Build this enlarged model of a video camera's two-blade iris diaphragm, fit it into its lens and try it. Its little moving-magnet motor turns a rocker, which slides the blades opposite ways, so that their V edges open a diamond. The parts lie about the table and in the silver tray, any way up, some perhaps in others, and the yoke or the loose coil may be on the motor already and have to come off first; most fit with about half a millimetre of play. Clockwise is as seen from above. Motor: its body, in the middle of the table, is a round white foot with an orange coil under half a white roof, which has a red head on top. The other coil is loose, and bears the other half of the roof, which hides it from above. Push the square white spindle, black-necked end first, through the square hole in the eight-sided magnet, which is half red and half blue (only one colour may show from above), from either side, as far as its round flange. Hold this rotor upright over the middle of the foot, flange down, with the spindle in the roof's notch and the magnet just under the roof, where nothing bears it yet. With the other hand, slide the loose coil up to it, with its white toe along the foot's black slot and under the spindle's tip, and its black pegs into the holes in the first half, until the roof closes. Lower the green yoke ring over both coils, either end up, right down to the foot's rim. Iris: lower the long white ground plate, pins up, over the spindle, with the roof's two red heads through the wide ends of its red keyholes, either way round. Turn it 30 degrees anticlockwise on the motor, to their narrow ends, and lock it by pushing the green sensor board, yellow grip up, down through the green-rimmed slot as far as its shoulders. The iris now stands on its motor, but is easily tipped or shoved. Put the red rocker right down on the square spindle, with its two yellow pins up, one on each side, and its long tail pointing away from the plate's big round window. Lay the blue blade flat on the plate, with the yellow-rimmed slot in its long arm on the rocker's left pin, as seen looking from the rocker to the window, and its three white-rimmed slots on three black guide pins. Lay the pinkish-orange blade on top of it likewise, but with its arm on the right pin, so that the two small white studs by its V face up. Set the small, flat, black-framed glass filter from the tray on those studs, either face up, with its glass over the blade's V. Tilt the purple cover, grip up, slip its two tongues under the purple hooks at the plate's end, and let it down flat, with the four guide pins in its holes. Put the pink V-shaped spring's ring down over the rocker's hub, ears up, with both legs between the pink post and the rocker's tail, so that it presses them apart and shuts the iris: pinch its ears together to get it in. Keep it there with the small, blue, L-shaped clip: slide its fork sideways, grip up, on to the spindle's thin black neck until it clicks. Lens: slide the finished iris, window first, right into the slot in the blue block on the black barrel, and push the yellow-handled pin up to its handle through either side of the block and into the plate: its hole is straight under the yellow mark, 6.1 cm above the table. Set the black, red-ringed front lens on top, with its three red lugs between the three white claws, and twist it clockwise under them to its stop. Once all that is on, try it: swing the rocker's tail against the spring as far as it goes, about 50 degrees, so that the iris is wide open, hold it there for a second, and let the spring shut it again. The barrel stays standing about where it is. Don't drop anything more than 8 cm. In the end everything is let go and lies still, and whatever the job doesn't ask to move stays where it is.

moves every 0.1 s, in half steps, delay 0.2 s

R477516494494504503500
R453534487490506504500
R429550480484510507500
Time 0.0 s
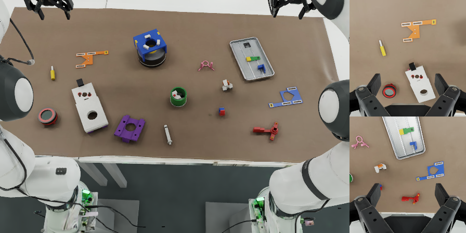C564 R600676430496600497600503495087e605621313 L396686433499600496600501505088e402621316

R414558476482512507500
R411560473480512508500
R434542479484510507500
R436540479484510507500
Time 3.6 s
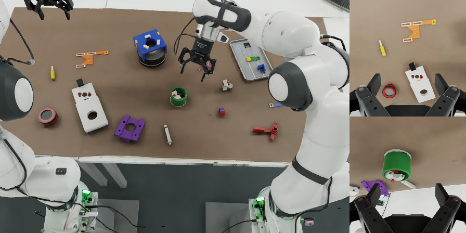C564 R520736405471575441591502458087e588641345 L396686433499600496600501505088e402621316

R467512498494506503500
R470510499496506501500
R472510497496506501500
R473510496496506501500
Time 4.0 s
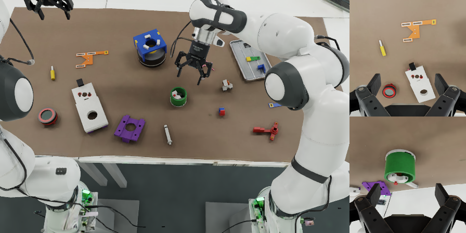C564 R517739403470573438590501457087e587643346 L396686433499600496600501505088e402621316

R472512494496506501500
R472512494494506503500
R476510496496506501500
R479506499496506501500
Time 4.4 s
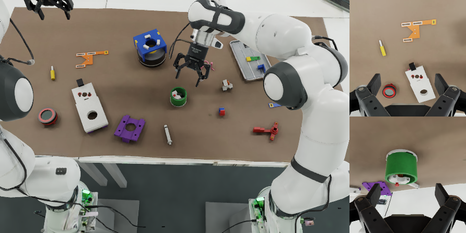C564 R516741402470572437590500457087e586644347 L396686433499600496600501505088e402621316

R482502501499506501500
R482498501
R483498503
R483498503
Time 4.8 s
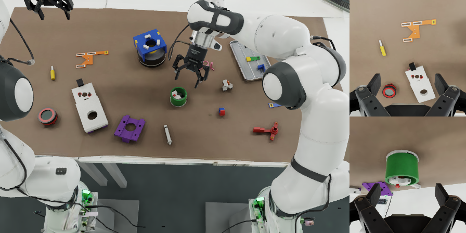C564 R515742401469571436590500456087e586644348 L396686433499600496600501505088e402621316

R487498501
R492500500
R494500500
hold
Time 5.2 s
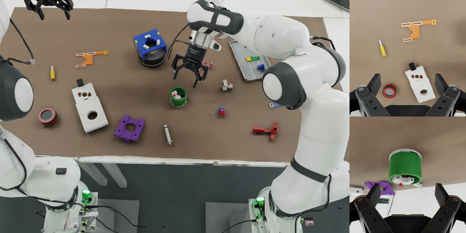C564 R513742401468571437589500455087e586644347 L396686433499600496600501505088e402621316

hold
Re500502503
Re500502503
Re500502503
Re500502503
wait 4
R497510494
R492520486
R489528477
R489534472
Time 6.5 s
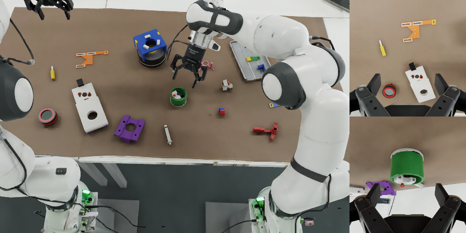C564 R512742401467571437589500454087e585645348 L396686433499600496600501505088e402621316

R489532469
R490528470
R492524472
R493520473
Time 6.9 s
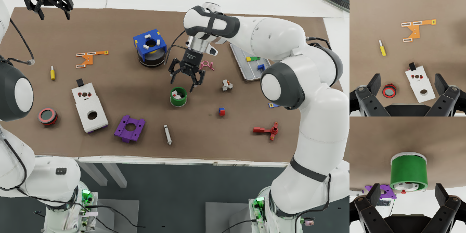C564 R510747399467570437589500454087e585645348 L396686433499600496600501505088e402621316

R497514480
R499512482
R499512482
R499512482
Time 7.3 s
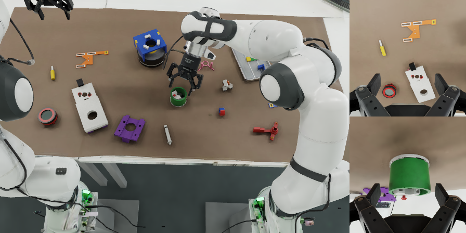C564 R509750396468570437589499454087e584645348 L396686433499600496600501505088e402621316

R499512479
R497514477
R499512479
R500508483
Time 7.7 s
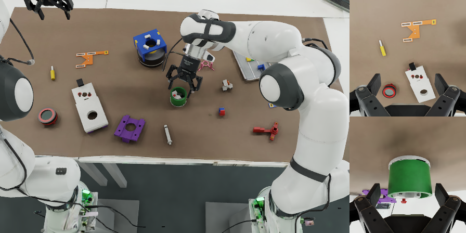C564 R508752395467570437588499453087e584645348 L396686433499600496600501505088e402621316

R503504486
R503502489
R504500490
R504500490
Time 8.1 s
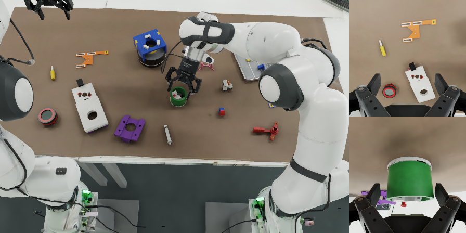C564 R507753394467570437588499453087e583645347 L396686433499600496600501505088e402621316

R506498492
R504498493
R506496494
R506494497
R506494500
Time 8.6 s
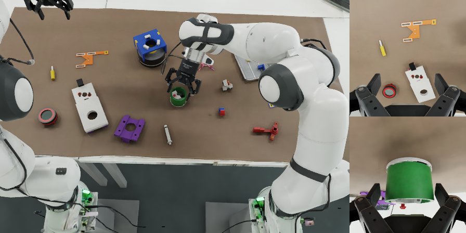C564 R507754393467570437589500454087e583645347 L396686433499600496600501505088e402621316

R504496501
hold
hold
hold
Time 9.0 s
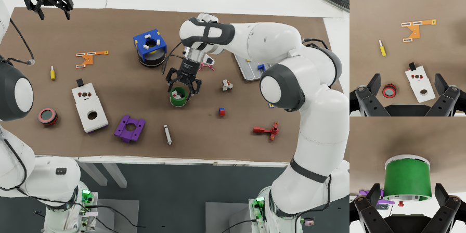C564 R508753392467571437589500454087e583644346 L396686433499600496600501505088e402621316

hold
R499502501500500500460
R499502501500500500460
R499502501500500500460
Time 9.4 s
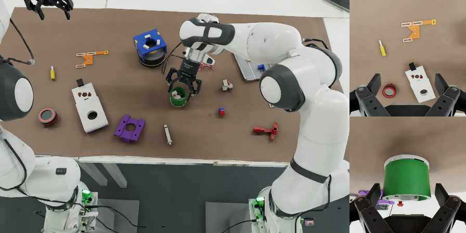C564 R508753392468571437589500454087e583644346 L396686433499600496600501505088e402621316

R500502500500500500460
R500502500500500500460
R500502500500500500460
hold
